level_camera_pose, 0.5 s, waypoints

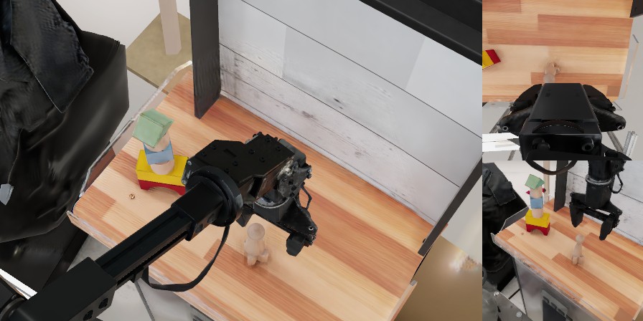R 31 738 271, 4 100 -2, 84 -5 -54, 55. Camera 869, 0 90 43, 100 0 0
R508684318504600498584495446055

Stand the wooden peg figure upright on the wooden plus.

done
